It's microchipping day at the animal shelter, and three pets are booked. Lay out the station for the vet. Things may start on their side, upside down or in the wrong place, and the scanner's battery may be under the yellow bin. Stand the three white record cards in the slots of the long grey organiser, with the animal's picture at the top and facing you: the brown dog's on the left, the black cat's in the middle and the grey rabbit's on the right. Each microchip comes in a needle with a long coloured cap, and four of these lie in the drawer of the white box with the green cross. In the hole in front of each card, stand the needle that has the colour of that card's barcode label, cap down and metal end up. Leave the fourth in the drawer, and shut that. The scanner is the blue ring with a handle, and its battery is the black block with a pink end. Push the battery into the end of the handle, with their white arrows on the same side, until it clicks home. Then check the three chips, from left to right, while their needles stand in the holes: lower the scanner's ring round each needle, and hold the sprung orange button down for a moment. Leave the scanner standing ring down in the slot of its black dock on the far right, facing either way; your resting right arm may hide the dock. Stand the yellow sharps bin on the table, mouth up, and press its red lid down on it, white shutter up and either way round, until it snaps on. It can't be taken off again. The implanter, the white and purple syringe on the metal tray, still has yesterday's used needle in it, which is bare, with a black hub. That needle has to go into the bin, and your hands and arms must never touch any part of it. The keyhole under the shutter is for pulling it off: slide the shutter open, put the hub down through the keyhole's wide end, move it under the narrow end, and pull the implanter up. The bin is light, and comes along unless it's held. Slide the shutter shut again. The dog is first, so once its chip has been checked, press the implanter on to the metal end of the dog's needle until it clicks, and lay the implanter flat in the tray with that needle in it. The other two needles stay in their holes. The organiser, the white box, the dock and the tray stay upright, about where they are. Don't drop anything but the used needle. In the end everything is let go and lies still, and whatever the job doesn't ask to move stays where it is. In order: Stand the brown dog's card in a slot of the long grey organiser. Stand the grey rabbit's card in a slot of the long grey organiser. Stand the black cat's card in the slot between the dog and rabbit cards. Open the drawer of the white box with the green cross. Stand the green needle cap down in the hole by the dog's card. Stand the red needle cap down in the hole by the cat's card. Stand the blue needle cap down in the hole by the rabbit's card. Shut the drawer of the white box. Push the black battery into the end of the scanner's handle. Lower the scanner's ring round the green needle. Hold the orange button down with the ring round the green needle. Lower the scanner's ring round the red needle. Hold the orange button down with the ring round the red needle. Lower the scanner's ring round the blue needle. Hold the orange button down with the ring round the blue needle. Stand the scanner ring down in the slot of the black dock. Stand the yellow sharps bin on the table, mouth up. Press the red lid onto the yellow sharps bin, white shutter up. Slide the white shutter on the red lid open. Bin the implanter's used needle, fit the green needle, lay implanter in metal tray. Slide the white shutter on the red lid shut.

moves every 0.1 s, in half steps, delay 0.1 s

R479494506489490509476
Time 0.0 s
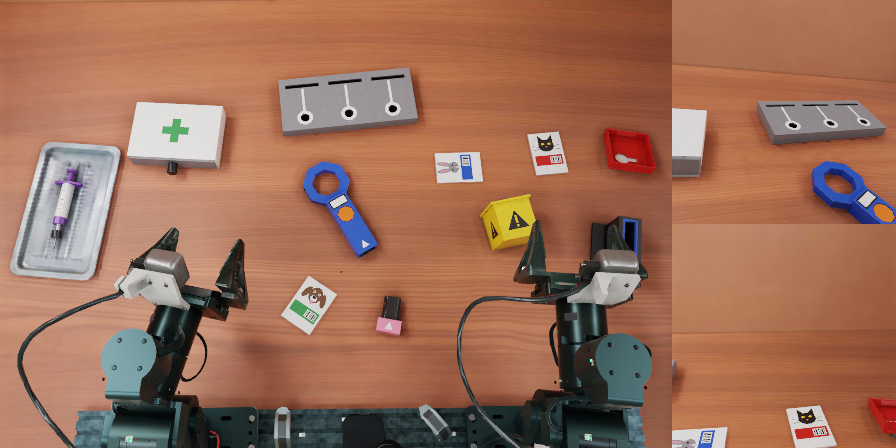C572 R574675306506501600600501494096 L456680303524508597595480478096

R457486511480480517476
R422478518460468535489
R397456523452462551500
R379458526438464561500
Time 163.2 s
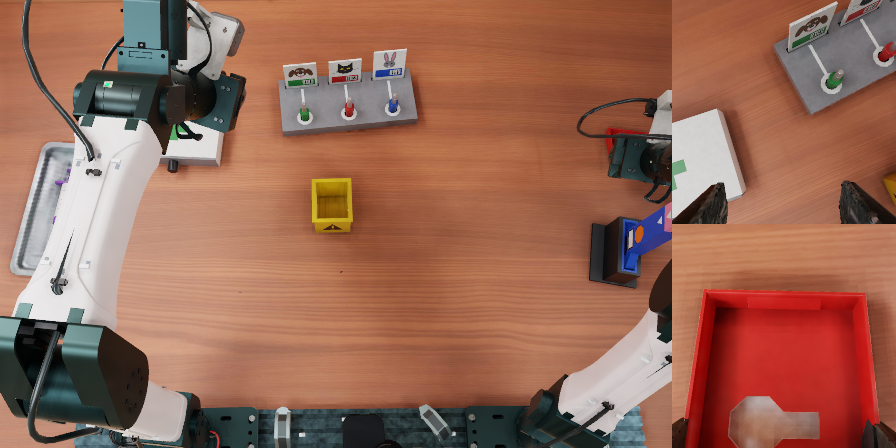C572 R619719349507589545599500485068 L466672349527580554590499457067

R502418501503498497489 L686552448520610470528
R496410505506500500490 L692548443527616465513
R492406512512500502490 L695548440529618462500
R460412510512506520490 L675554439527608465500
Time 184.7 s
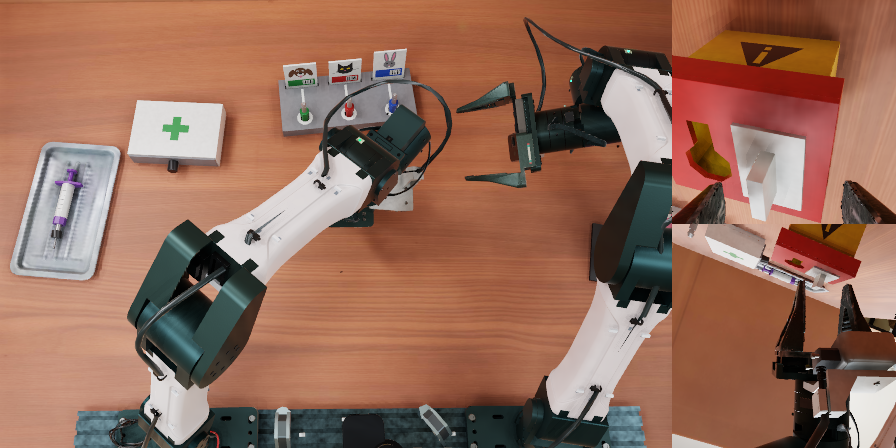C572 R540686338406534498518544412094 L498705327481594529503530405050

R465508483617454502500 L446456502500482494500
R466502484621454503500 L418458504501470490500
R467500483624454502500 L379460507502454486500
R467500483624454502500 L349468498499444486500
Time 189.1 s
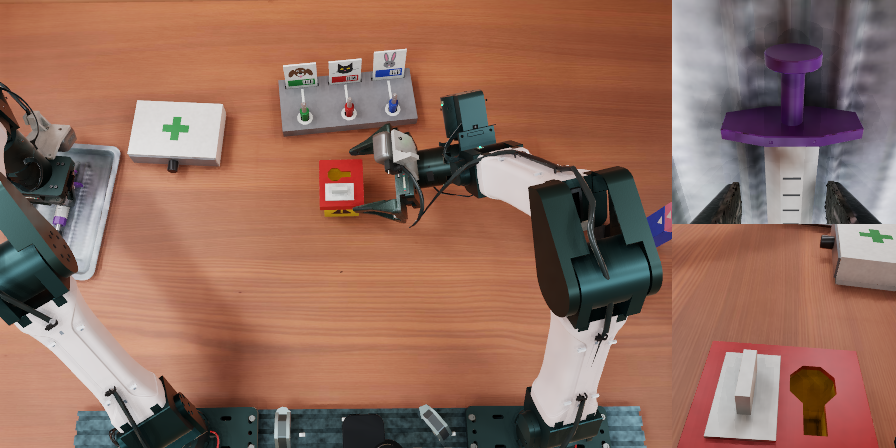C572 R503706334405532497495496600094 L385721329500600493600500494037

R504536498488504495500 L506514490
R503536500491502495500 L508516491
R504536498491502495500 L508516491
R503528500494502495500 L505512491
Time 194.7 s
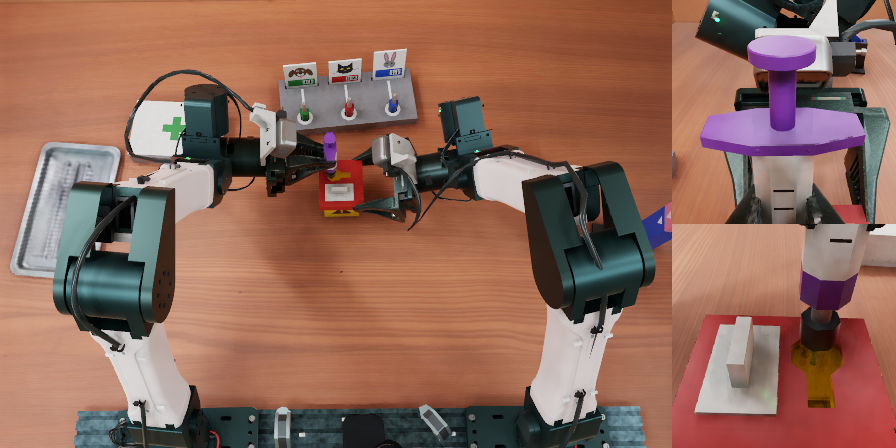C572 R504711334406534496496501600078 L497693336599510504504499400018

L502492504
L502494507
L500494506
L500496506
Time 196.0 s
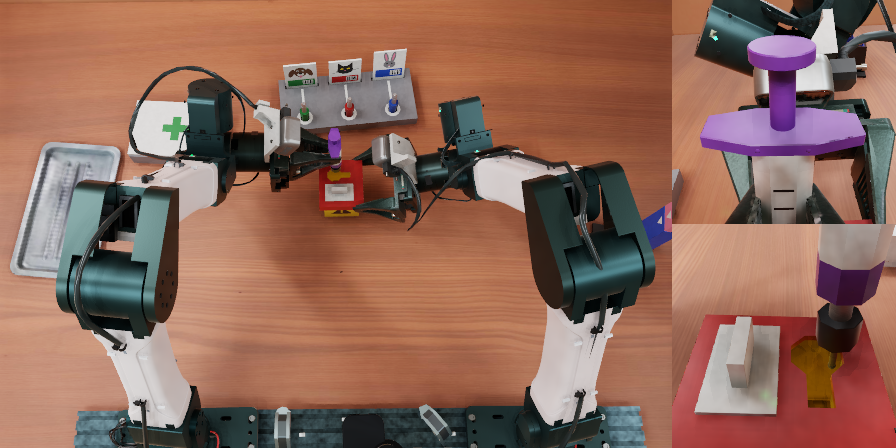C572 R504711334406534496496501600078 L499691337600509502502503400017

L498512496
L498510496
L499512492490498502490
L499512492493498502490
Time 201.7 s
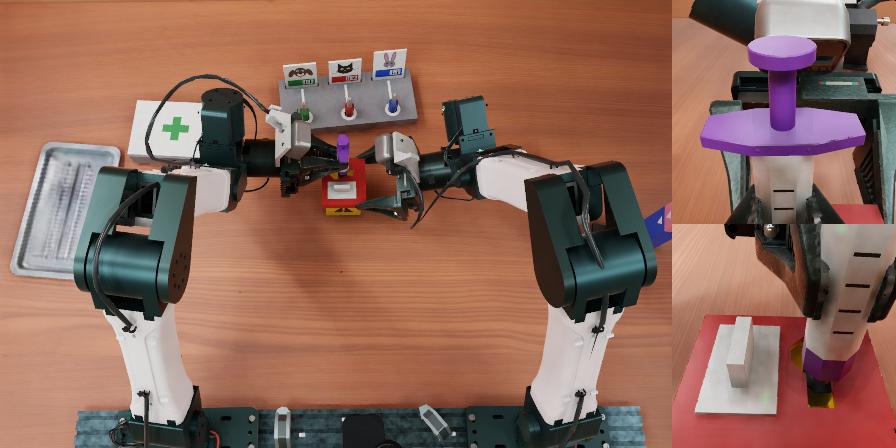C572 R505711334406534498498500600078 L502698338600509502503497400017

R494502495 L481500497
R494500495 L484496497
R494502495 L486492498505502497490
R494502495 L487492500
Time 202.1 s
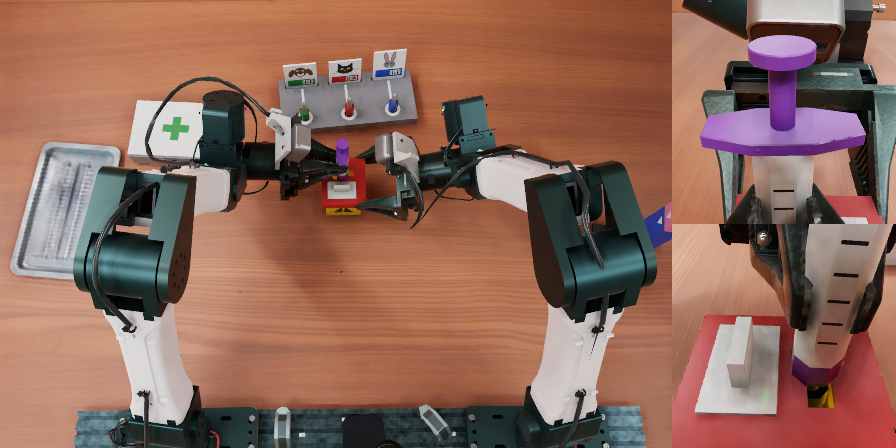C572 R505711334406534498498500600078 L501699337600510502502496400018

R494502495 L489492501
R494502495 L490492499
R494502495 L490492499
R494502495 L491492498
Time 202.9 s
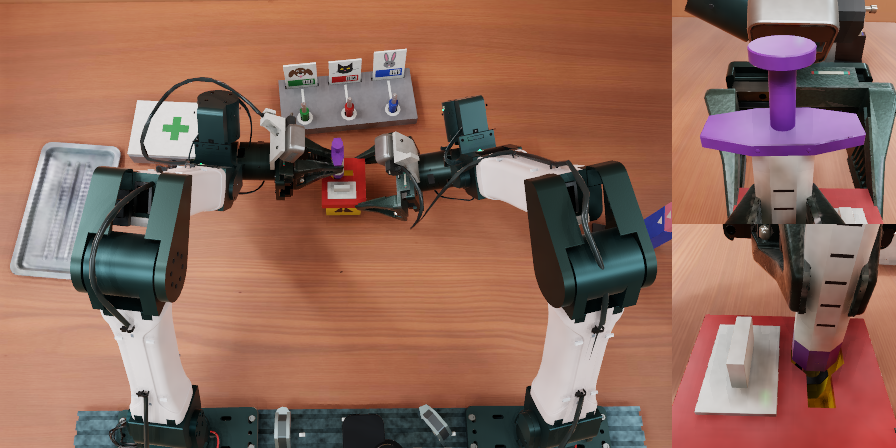C572 R505711334406534498498500600078 L500699337600508501502497400018

R494502495 L500496500
R494502495
R494502495
R494502495
R494502495
R494502495
R494502495
R494502495 L510498501
R494502495 L518500500
R494502495 L523502498
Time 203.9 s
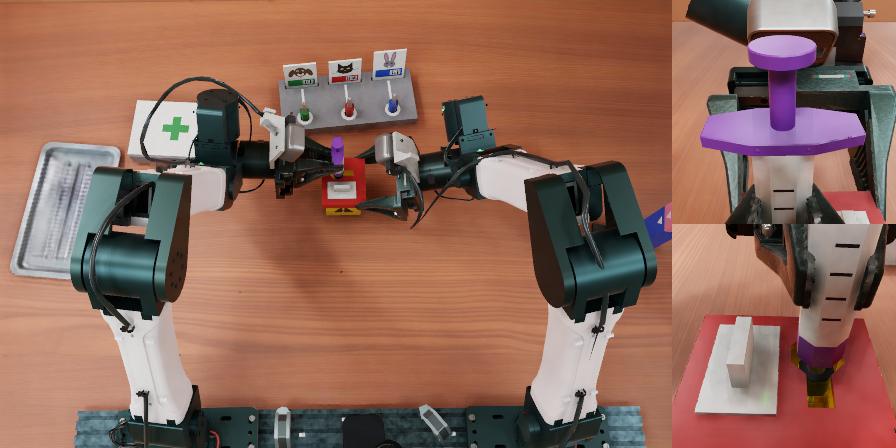C572 R505711334406534497497500600078 L500697338600508502502502400018

R494502495 L525510495489500501490
R494502495 L528508495492502501490
R494502495 L532508493492502501490
R494502495 L531508492494504500490
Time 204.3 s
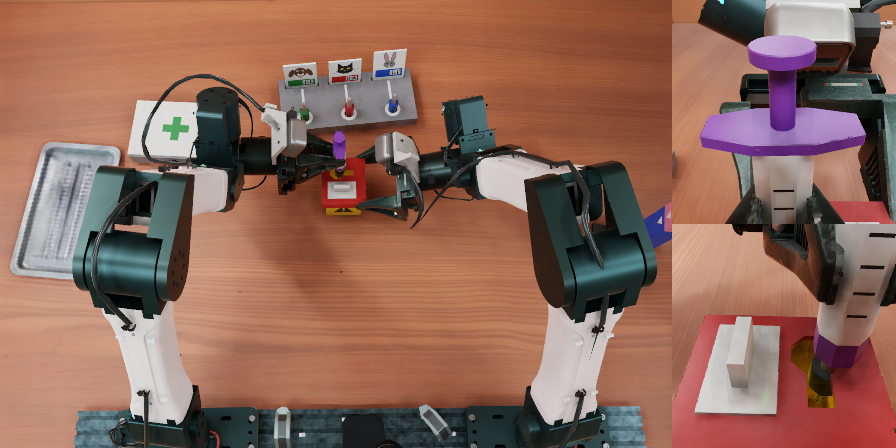C572 R505711334406534498498500600078 L501697339600508503504498400018

R492502494 L529508490
R491502492 L527508489
R491502492 L527508489
R491502492 L526508488
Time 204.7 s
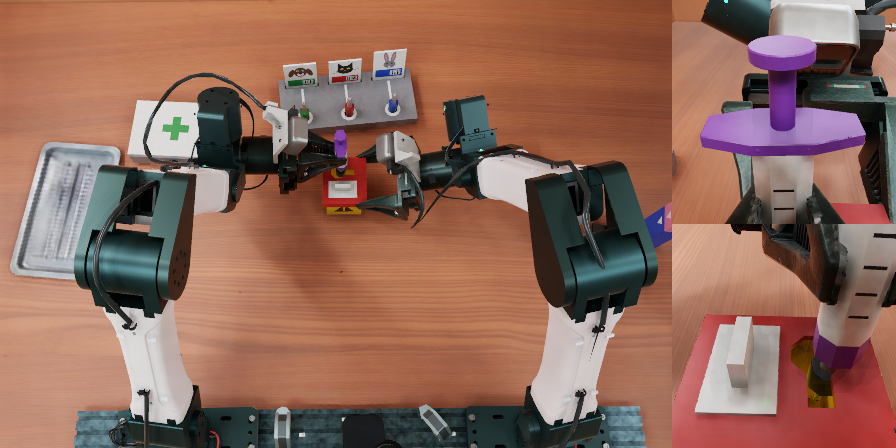C572 R505711335406534498498500600078 L501697339600508504504496400018

R491502492 L526508488
R491502492 L523508491
R491502492 L521508491
R489502491 L521508491
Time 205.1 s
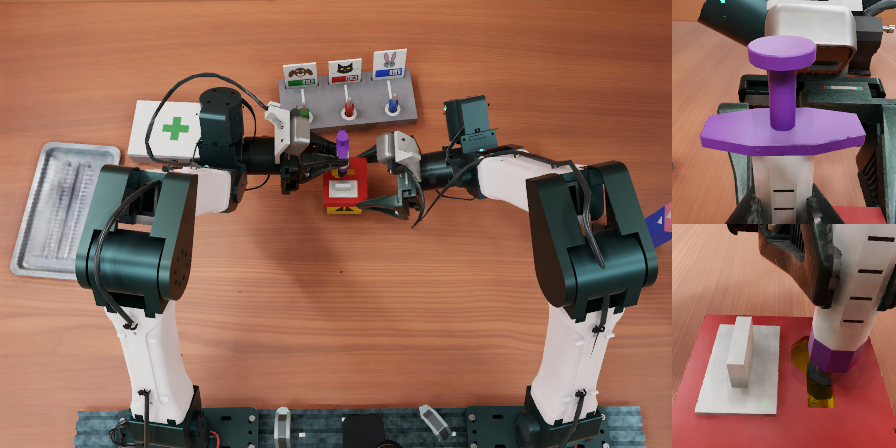C572 R505711335406534498498500600078 L502697339600508503504496400017

R488500492 L512508492
R489502491 L504506493502502501490
R489502491 L498506493
R491502492 L491506495500500500490
R491502492 L486502498
R492502494 L480502499
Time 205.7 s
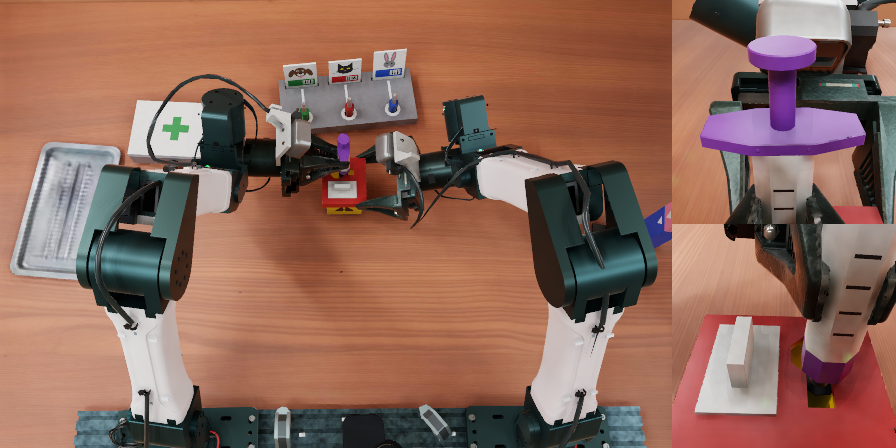C572 R505711335406534498498500600078 L502698338600508502502496400018

R492502494 L484502497
R492502494 L486498498
R494502495 L487498500
R494502495 L489498501
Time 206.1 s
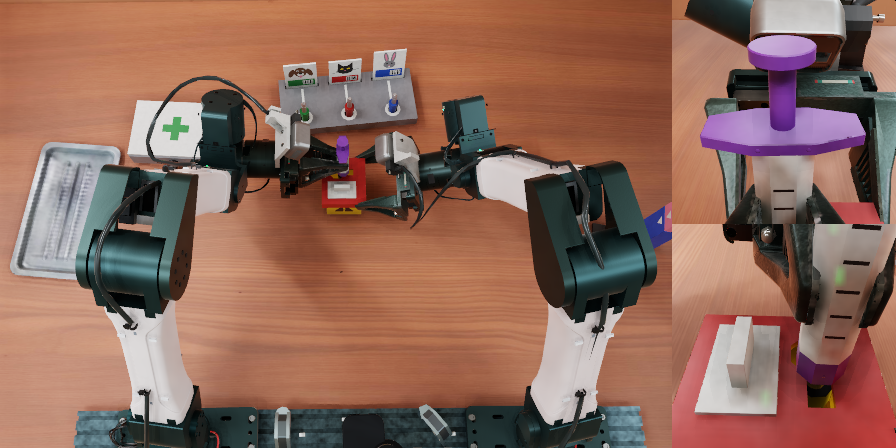C572 R505711334406534498498500600078 L502698338600508501501496400018

R494502495 L489498501
R494502495 L489496501
R494502495 L490496499
R494502495 L496496499
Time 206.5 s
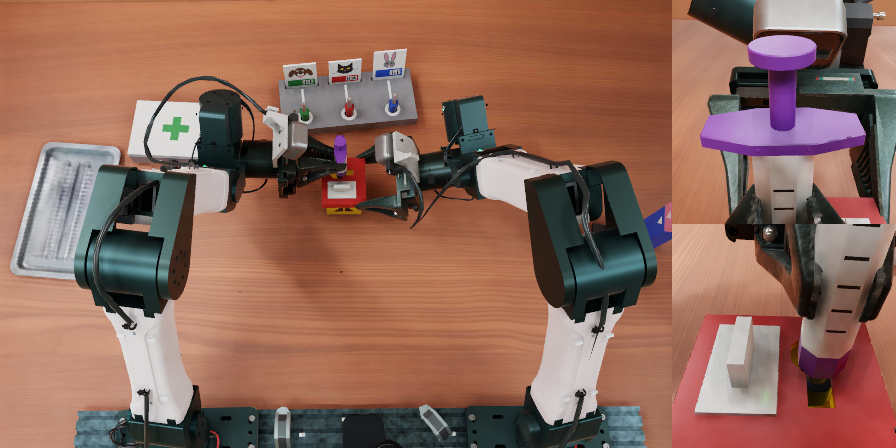C572 R505711334406534498498500600078 L500699338600508502502496400018

R494502495 L498496499
R494502495 L500496497
R494502495 L500496497
R494502495
R494502495
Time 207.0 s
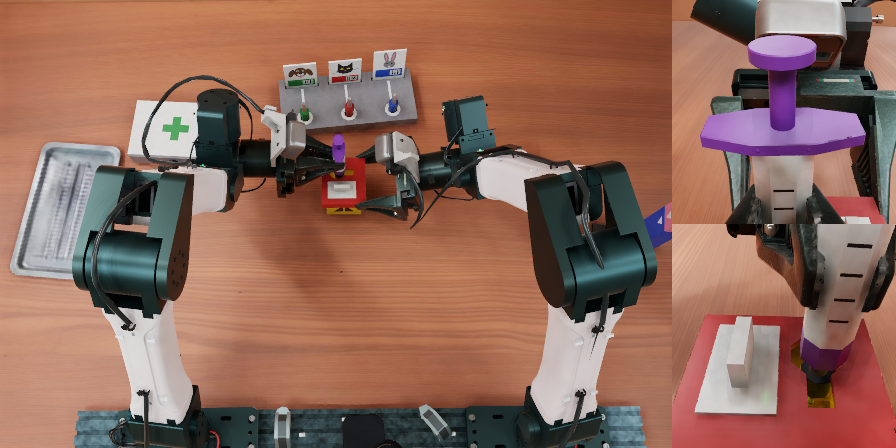C572 R505711334406534498498500600078 L500698338600508502502497400018

R494502495 L500504497
R494502495 L500504497
R494502495 L500504497
R494502495 L500504497
R494502495 L498504499
R494502495
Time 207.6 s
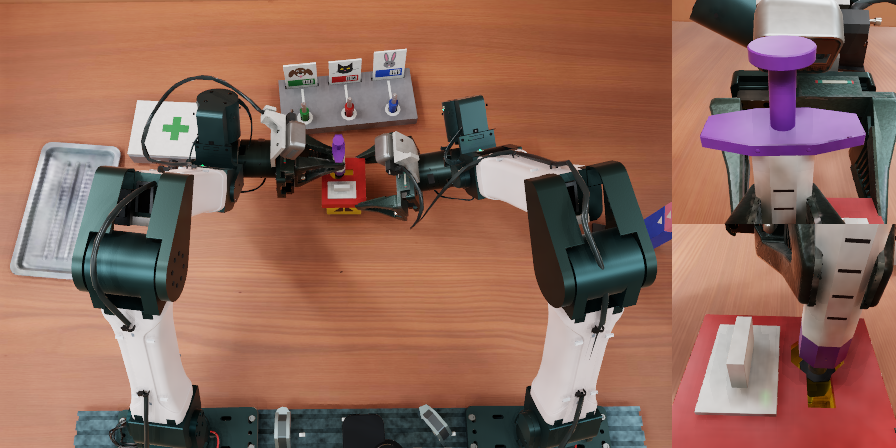C572 R505711334406534498498500600078 L500698338600508502502497400018

R494502495
R494502495
R494502495 L508504499
R494502495 L518504497
R494502495 L523506498
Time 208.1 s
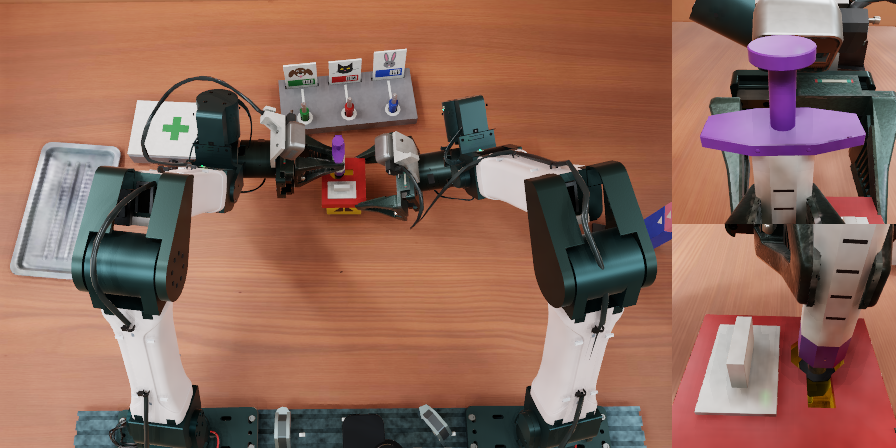C572 R505711334406534498498500600078 L500697338600507502502499400018

R494502495 L524510499492500501490
R494502495 L528510500493500502490
R494502495 L533508502494502500490
R495502496 L527508499
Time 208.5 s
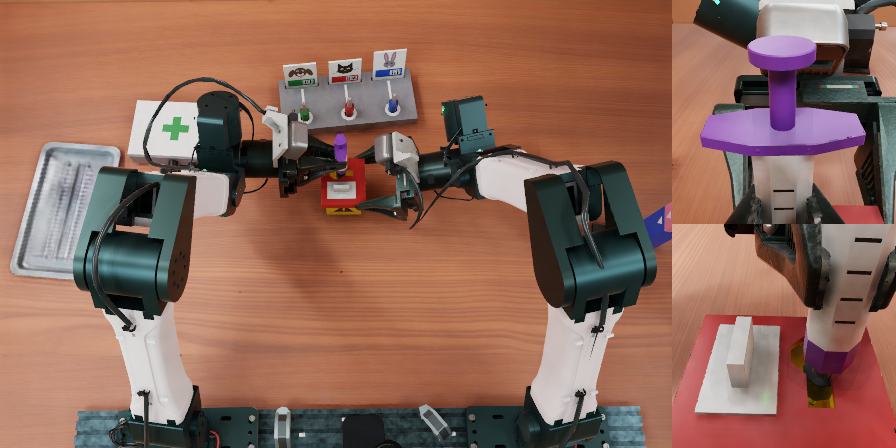C572 R505711334406534497497500600078 L501697338600507504504498400018

R494502495 L524508499
R494502495 L524508499
R494502495 L524508499
R494502495 L524508499
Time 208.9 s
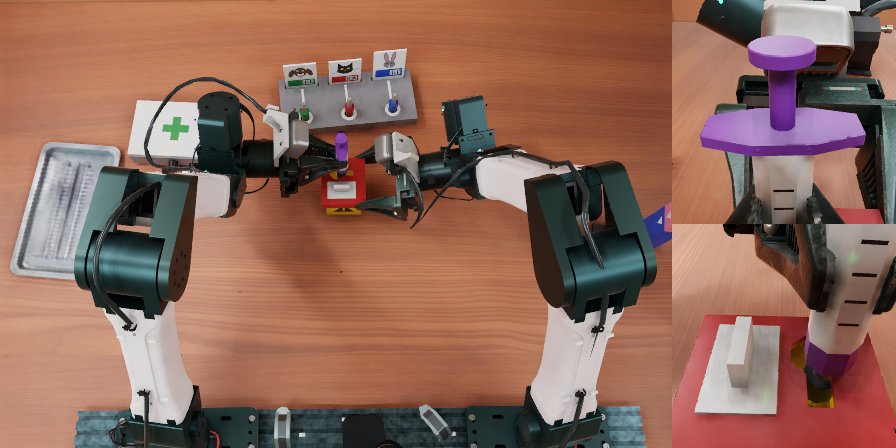C572 R505711334406534498498500600078 L501697338600507504505496400018

R494502495 L524508499
R494502495 L523508498
R494502495 L523508498
R494502495 L514508499
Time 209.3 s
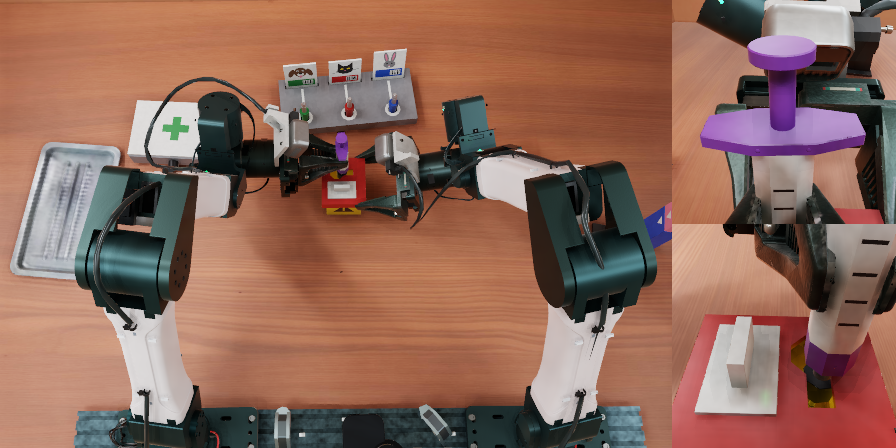C572 R505711334406534498498500600078 L501697338600507504505496400018

R494502495 L508506499500502500490
R494502495 L504506498
R494502495 L500506497
R494502495 L494506498
R494500495 L490506497
R494502495 L486502498
R494502495 L482500500
R495500496 L487496500
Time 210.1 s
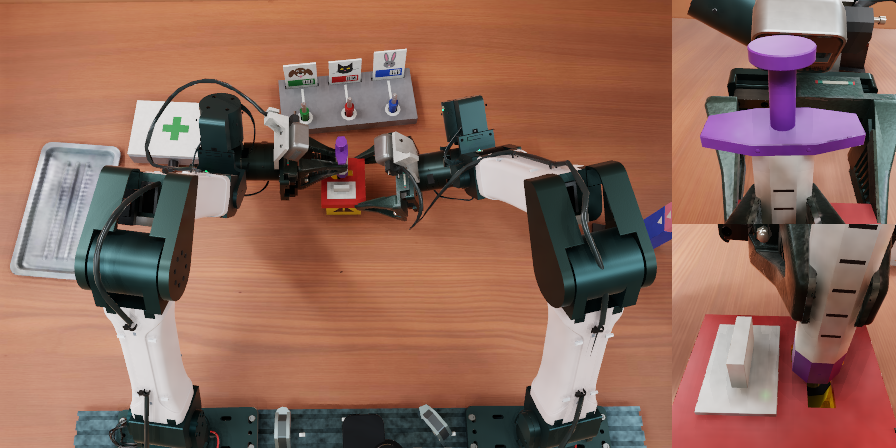C572 R505711334406534497497500600078 L501699337600508503503494400018

R495502496 L490492502507498498490
R495500496 L492492504506498500490
R495500496 L493496502
R495500496 L492498501
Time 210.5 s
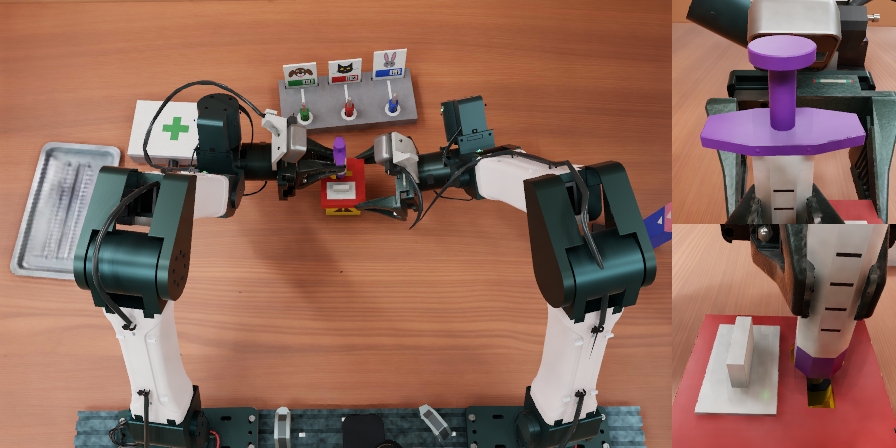C572 R504711334406534497497500600078 L501699337600507502503496400018

R495500496 L492494504
R495500496 L492494504
R497500497 L496494502
R497500497 L497496500
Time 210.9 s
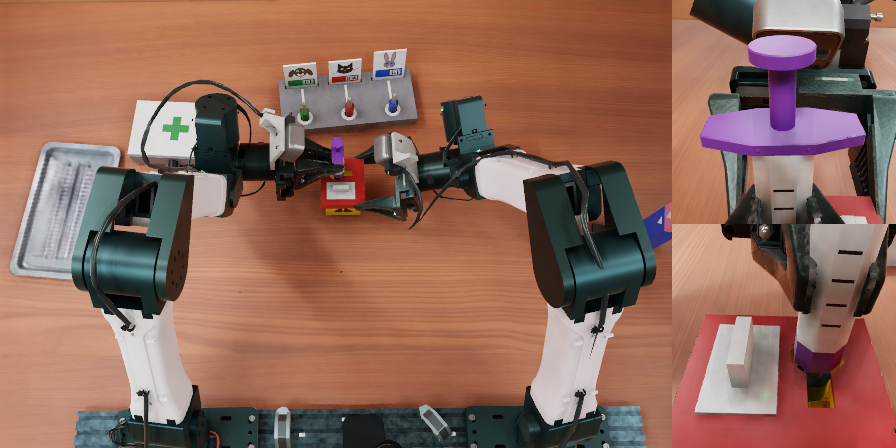C572 R504711334406534497497500600078 L500698337600507503504496400018

R497500497
R497500497
R497500497
R497500497 L510502498
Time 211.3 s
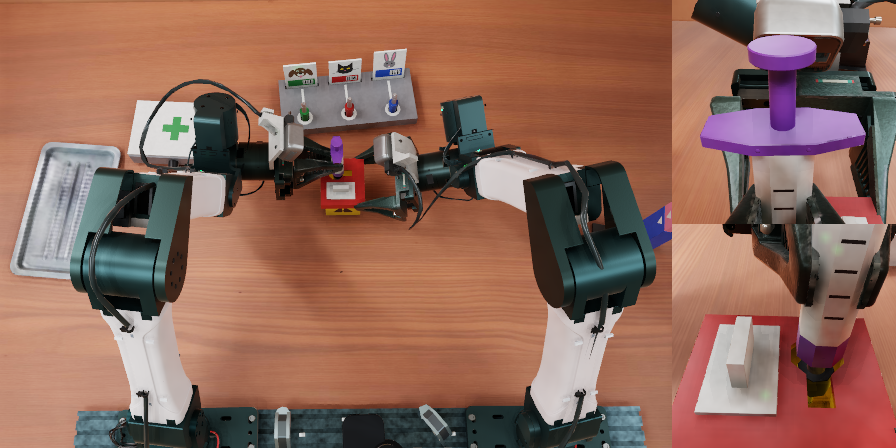C572 R504711334406534497497500600078 L500698337600507503504496400018

R497500497 L518504497
R497500497 L523506498
R497500497 L526510501492500501490
R497500497 L530512502490500502490
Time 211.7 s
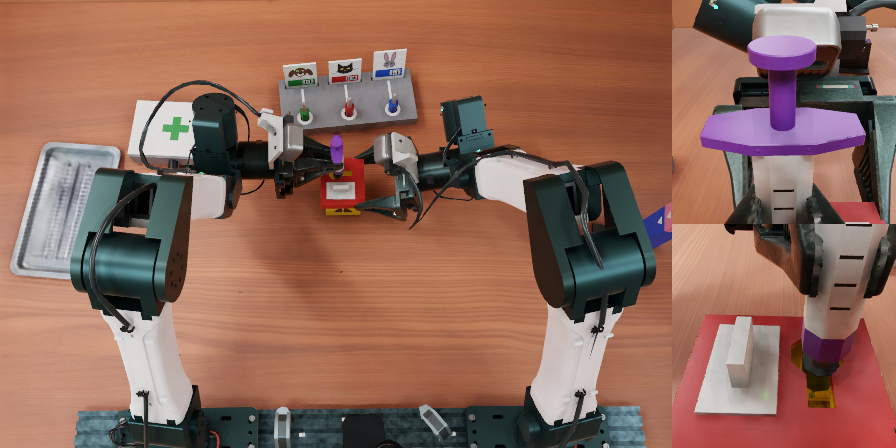C572 R504711334406534497497500600078 L500697337600506504504499400018

R497500497 L530514505493500502490
R497500497 L530514505
R497500497 L529514503
R495500496 L527516502
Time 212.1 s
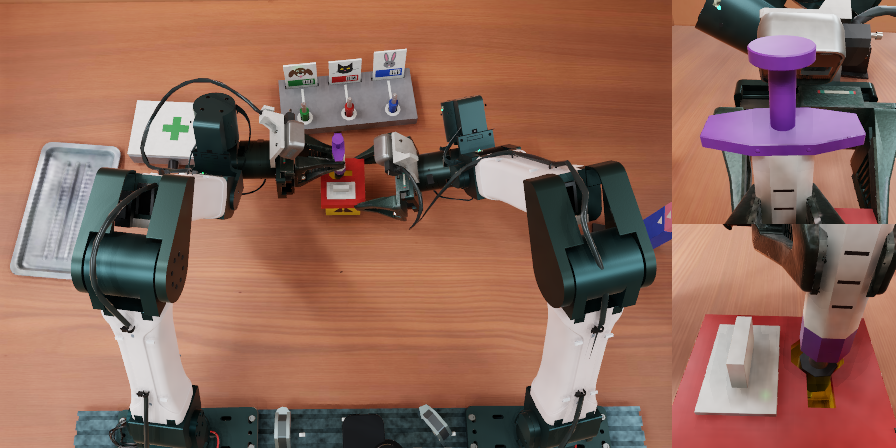C572 R504711334406534497497500600078 L500696338600506504504496400018

R495500496 L527516502
R495500496 L527516502
R495500496 L527516502
R495500496 L527516502
R495500496 L526516501
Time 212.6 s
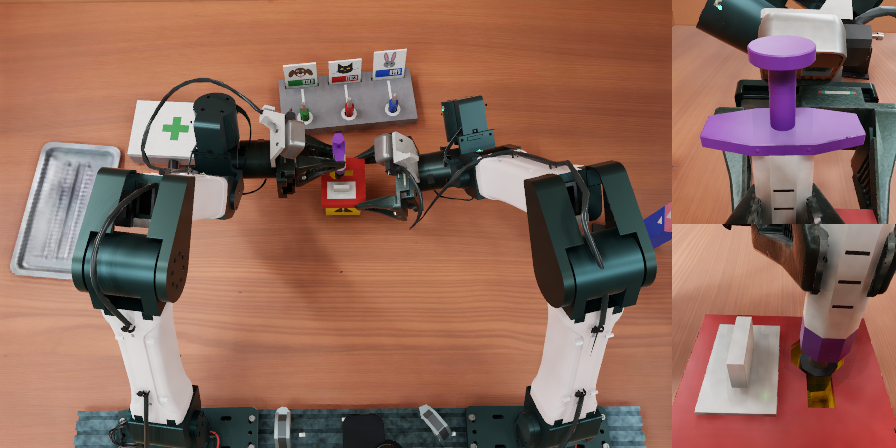C572 R505711334406534497497500600078 L500696338600506504505496400018

R494500495 L526516501
R494500495 L526516501
R494500495 L517514501
R494500495 L509514502499500502490
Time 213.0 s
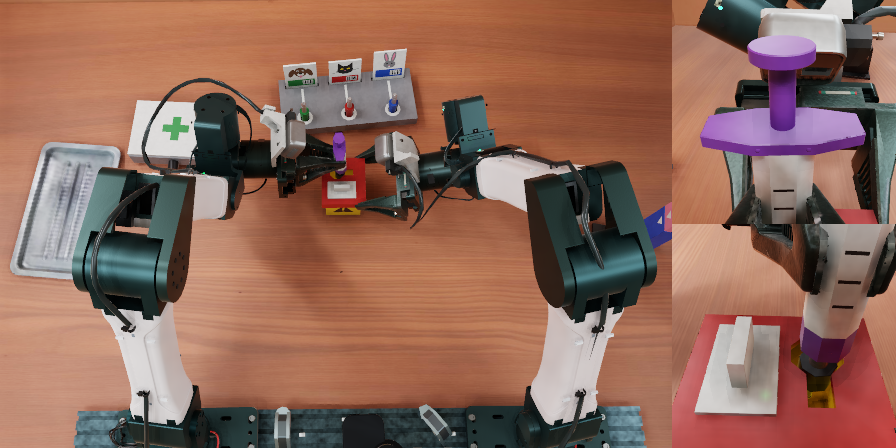C572 R505711334406534498498500600078 L501696338600506504505497400018

R494500495 L502514501
R494500495 L497514500
R494500495 L493514499
R494500495 L487510500501500498490
R495500496 L489508501
R495500496 L490508499
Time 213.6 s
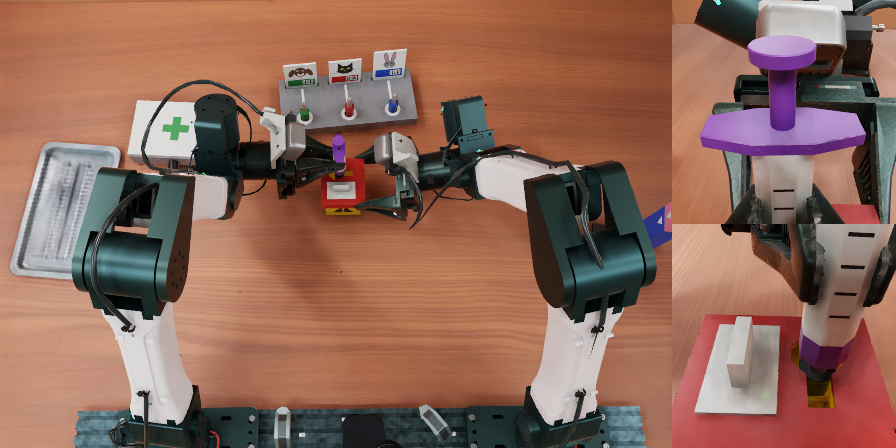C572 R504711334406534497497500600078 L500697337600506504504499400018

R495500496 L493512499
R495500496 L493512499
R495500496 L493512499
R495500496 L493512499
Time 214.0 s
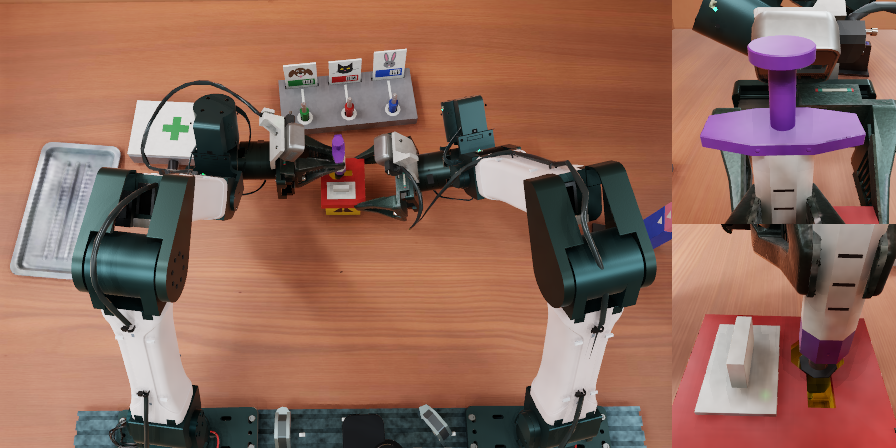C572 R504711334406534497497500600078 L500697337600506504504499400018

R495500496 L496512499494500500490
R495500496 L496512499494500500490
R495500496 L496512499
R495500496 L497510500
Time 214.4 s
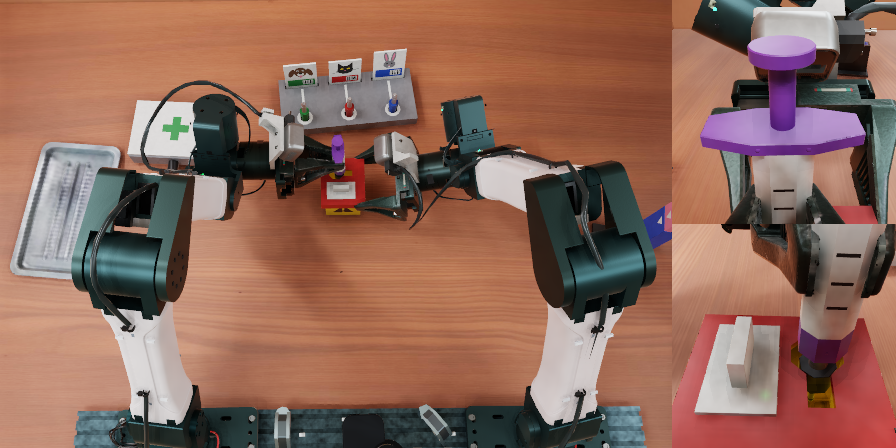C572 R504711334406534497497500600078 L500697337600506504504498400018

R495500496 L497508500
R495500496
R497500497
R497500497
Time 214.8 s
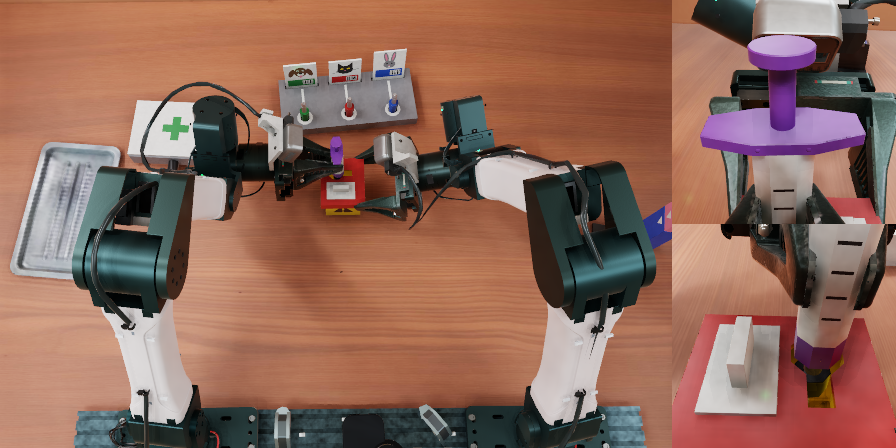C572 R504711334406534497497500600078 L500698337600506504504496400018

R497500497
R497500497 L510500501
R497500497 L518504500500502500490
R497500497 L523504501
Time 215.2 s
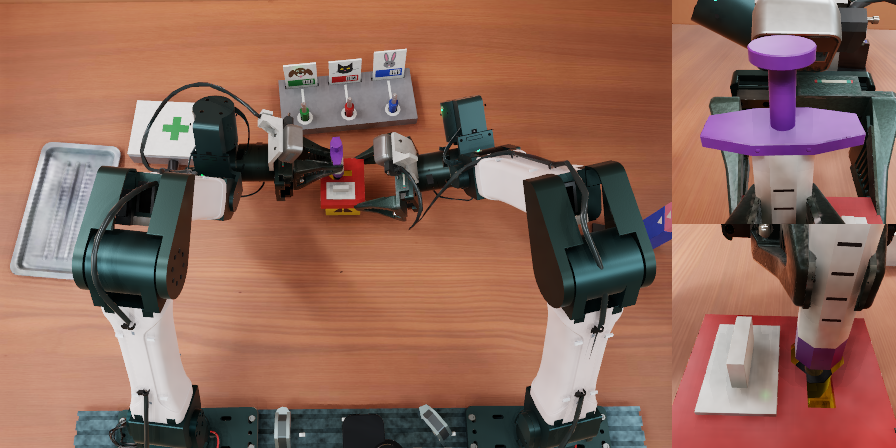C572 R504711334406534497497500600078 L500698337600506504504498400018

R497500497 L524502502
R497500497 L529496503
R497500497 L529494506497498500490
R497500497 L522496508
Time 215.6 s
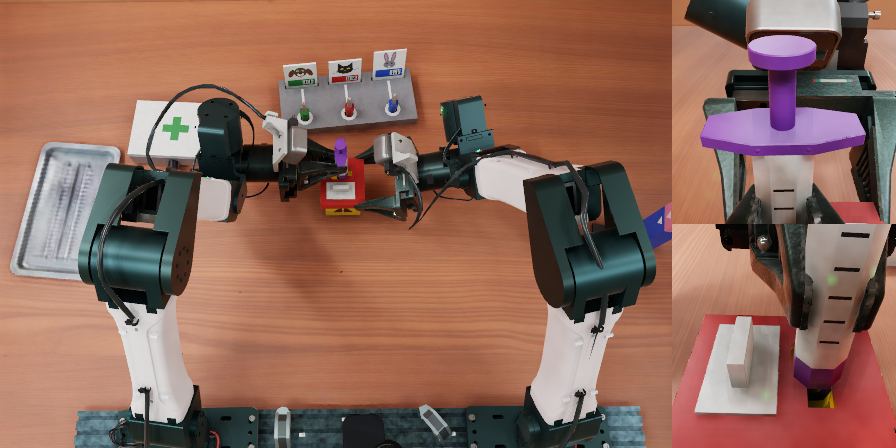C572 R504711334406534497497500600078 L502699337600505502502498400018

L518498507496496502490
R497500497 L512498508
R497500497 L510498506
L510498506
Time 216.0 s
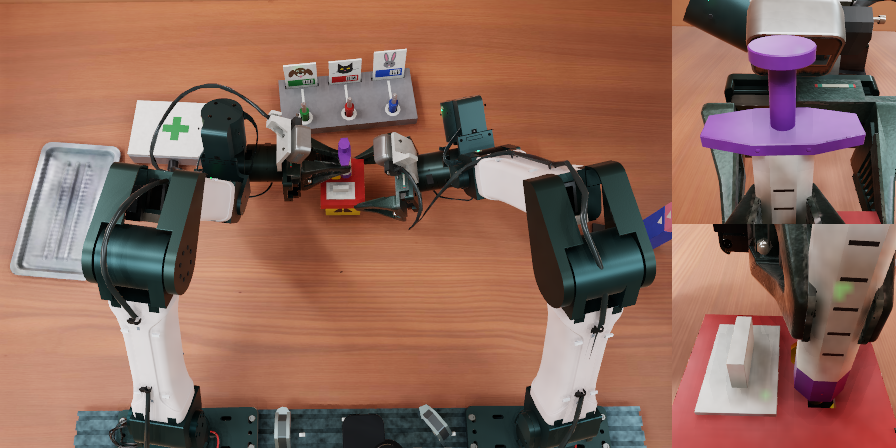C572 R504711334406534497497500600078 L503699337600505503503497400018

R497500497 L510496506
R497500497 L509496505
R497500497 L506496505
R497500497 L503496505
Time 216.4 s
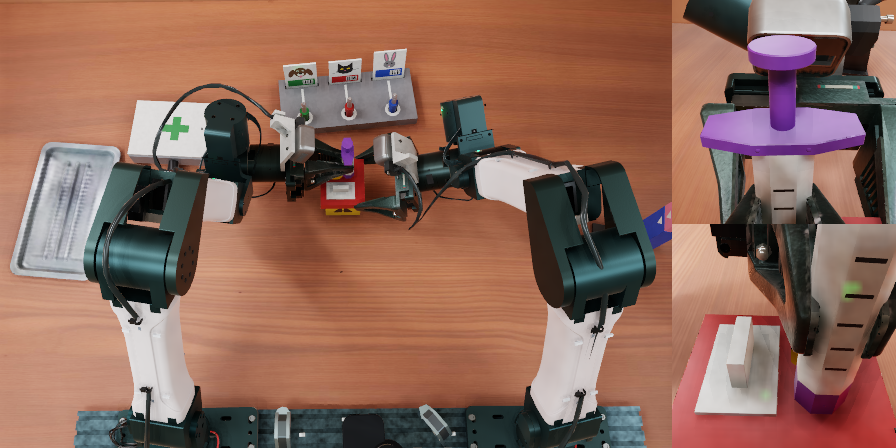C572 R504711334406534497497500600078 L504699337600506503504496400018

R497500497 L502494504
R497500497 L500494503
L500494503
L500494503
R497500497 L500494503
R497500497 L502494501
R497500497 L500496500
R497500497
R497500497
R497500497
R497500497
R497500497
R497508497
R498516496
R497520497 L500482500
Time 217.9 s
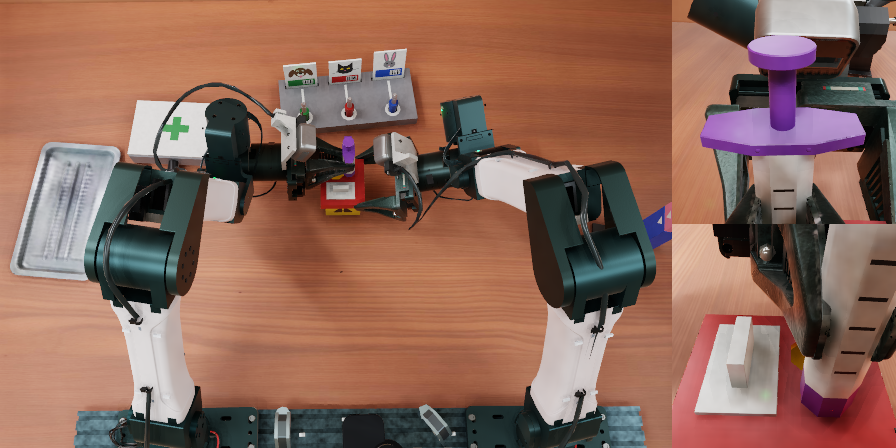C572 R504711334406533497497500600078 L504699338600506504504496400018

R497524497 L500466500503500500490
R500524497 L500450500
R500524497 L500436500
R500524497 L500430500507502498490
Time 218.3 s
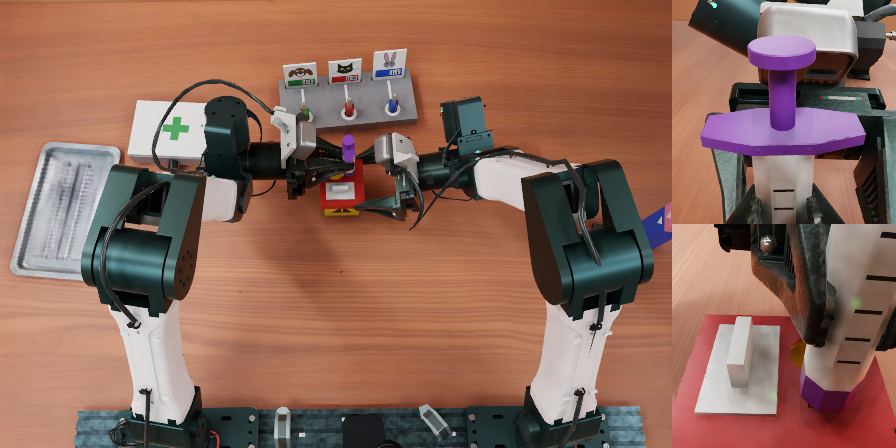C572 R504711334405531496496500600078 L504695338600507504505494400018

R500524497 L500434500
R500524497 L500454497500502500490
R500524497 L500466494
R501524498 L500476494
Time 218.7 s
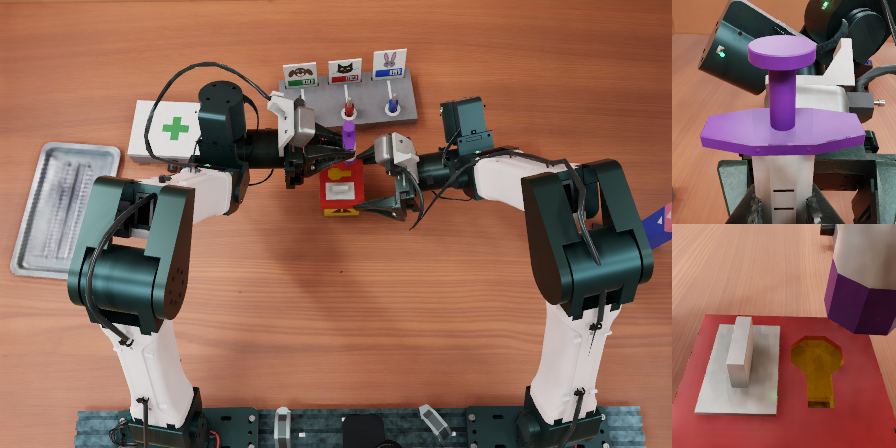C572 R504711334405531496496500600078 L504689338600507504505495400017

R501524498 L500480494
R500524497 L501484496
R500524497 L500486494
R500524497 L500486494
R501524498 L500486494
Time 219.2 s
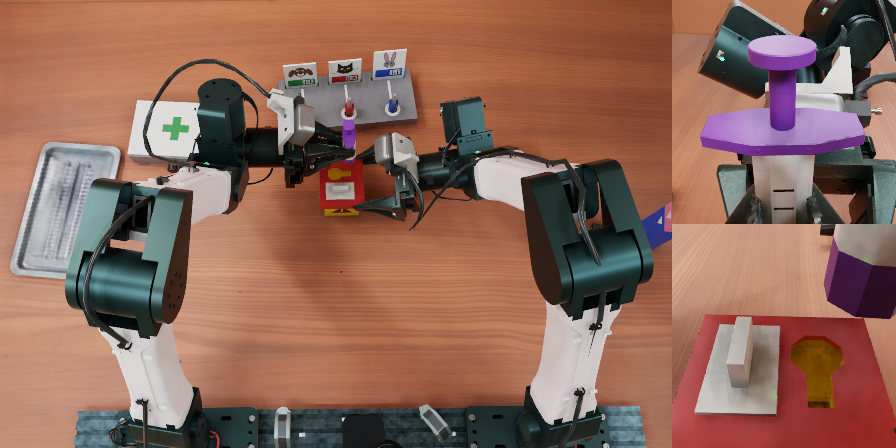C572 R504711334405531496496500600078 L504688338600507504505495400018

R500524497 L501488496
R500524497500502494490 L500492497
R501524498 L500496497
R500524497500502494490
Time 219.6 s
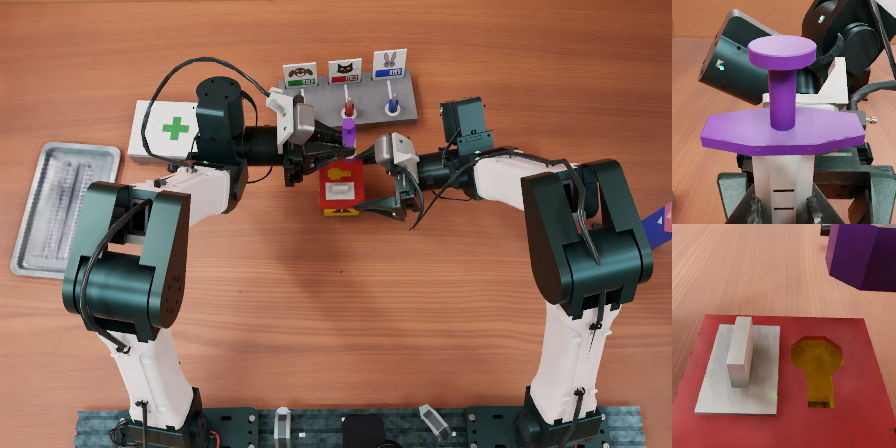C572 R504711334405531496496500600078 L504686338600507504504496400018

R501524498501502493490
R501524498499502492490
R501524498499502492490
R501524498501502493490
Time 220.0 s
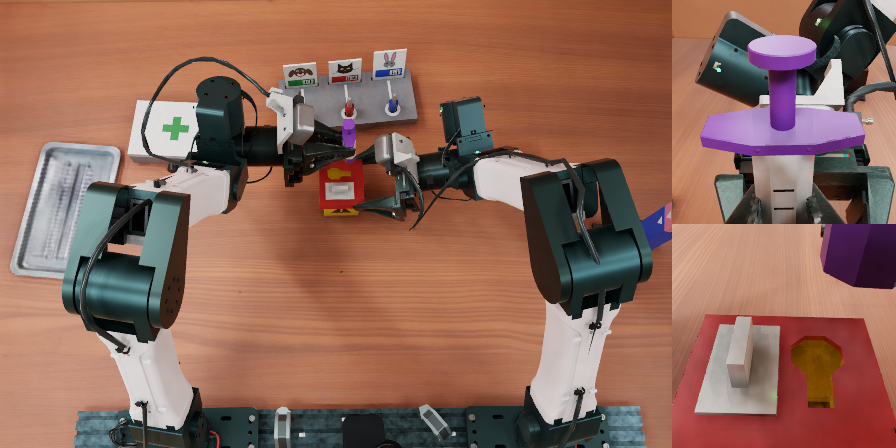C572 R504711334405530496496500600078 L504686338600507504504496400018

R501522498501502493518 L484496494499488502490
R501524498499502492518 L465490489499476502490
R520502507503502497512 L442498488496454505490
R539452519508502509500 L426516495489434507490
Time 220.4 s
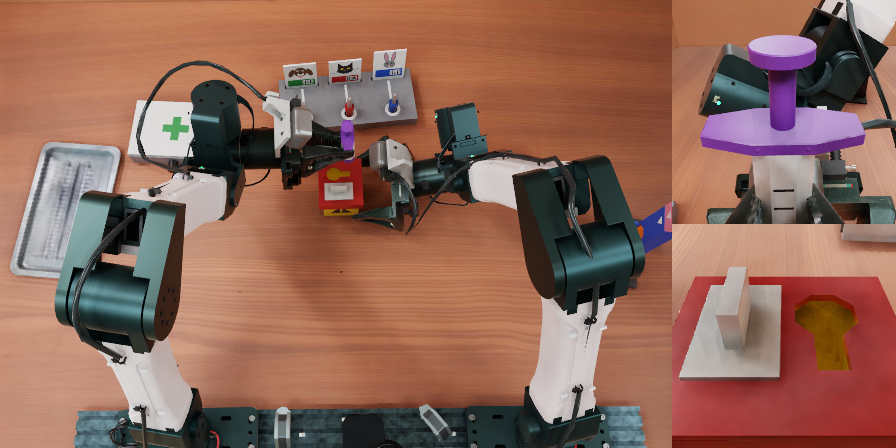C572 R504718333408538496497505600094 L502682335599506509509502400018

R556418527514500517500 L420542511485424506490
R569396533517498520500 L421556522486420504490
R558382531526496522500 L433562527485430503490
R541378535536494523500 L440558528484440500490
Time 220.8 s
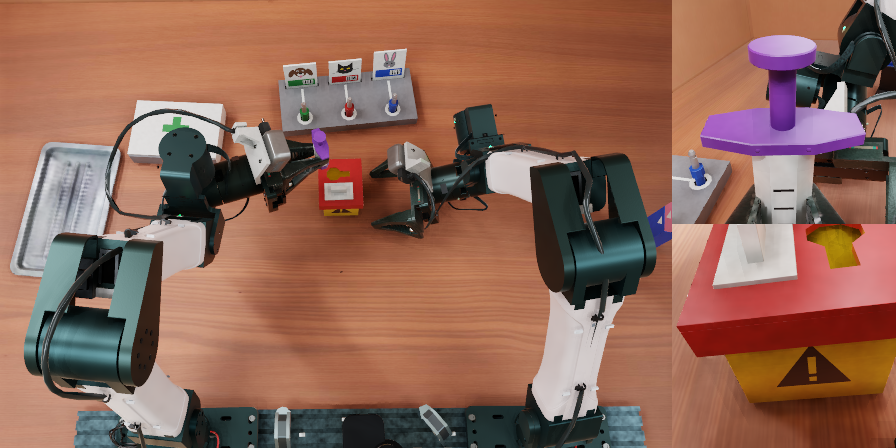C572 R514718332408540494499514599094 L492685334591508540540504408018

R526386528534494521500 L450540526490452499490
R518398525532494521500 L455534522491462498490
R509408526529496522500 L464534514488472498490
R507414529527500520500 L471534510486478498490
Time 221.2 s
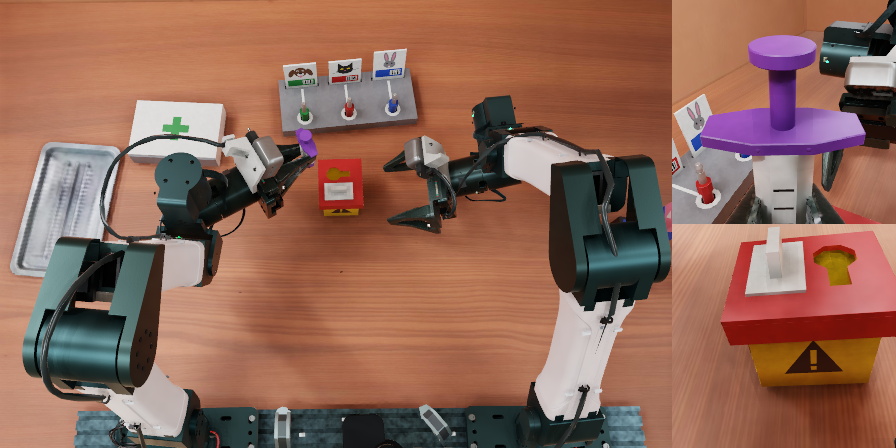C572 R517713331408539491495511599094 L488685336584506554553506416018

R505418531524502521500 L478536505486484498490
R504420529521502518500 L479534503487486500490
R505420528520502520500 L480532502487488500490
R504420529520502520500 L480532502488488498490
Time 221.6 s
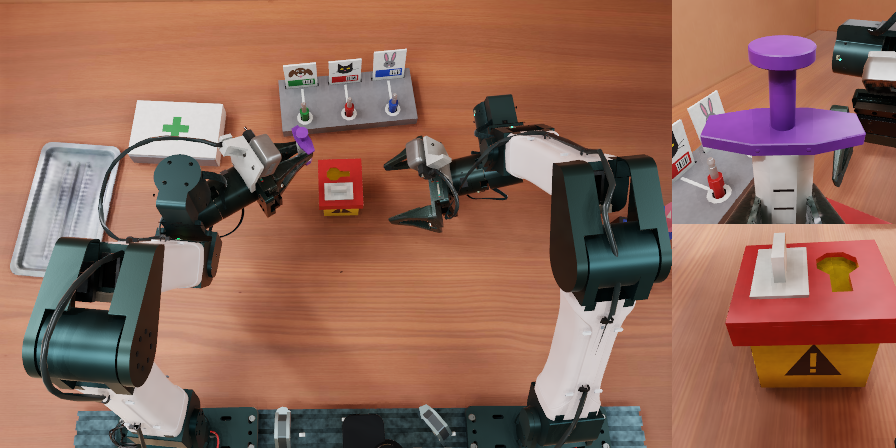C572 R518712332408538492495508600094 L487686337583507556556504417018

R503428524517502517500 L486526501490490499490
R500450513510502513500 L490522502493494499490
R497476503504500508500 L496520502493496499490
R498494499 L497514500
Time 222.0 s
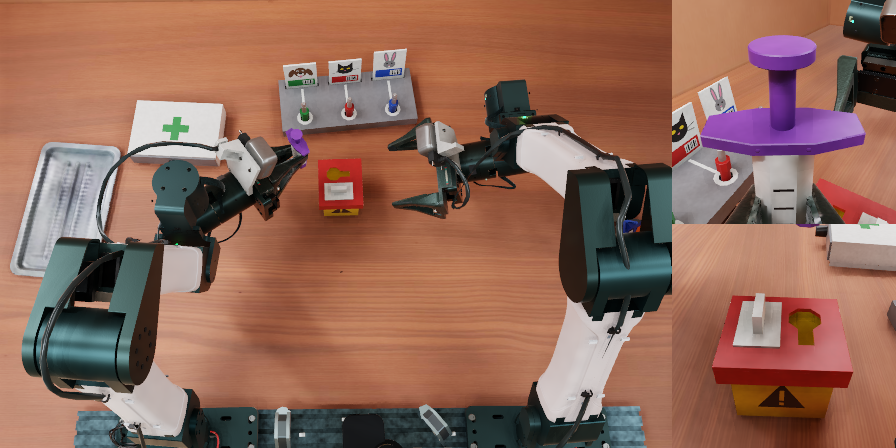C572 R518703335405532496495499600094 L486689337580508559559502419018

L500504500
R500504500
R500504500
R500506500
